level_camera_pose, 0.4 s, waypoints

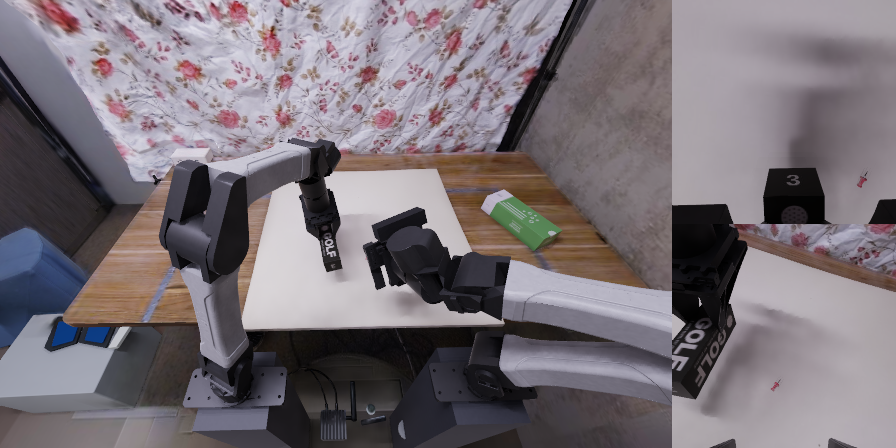R 112 504 361, -26 49 83, 92 -13 36, 74. L -34 532 463, 9 98 20, 98 -13 18, 31. Camera 634, -1 72 69, 100 2 0
R528626340474549583592487536074 L491633366509598520598487518031

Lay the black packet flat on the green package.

R511624337472541587593487535074 L500632368507597521593486535000
